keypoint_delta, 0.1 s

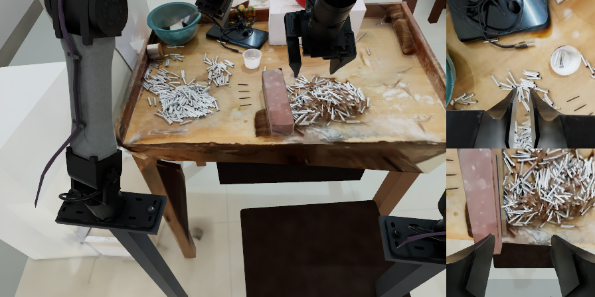R 155 423 532, -1 88 47, 100 0 2, 69. L -35 435 754, 35 80 50, 77 5 -63, 15. Camera 559, -6 79 62, 100 8 0

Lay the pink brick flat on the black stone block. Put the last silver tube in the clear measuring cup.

R500501500495501498504500499 L500500500504500497497500503
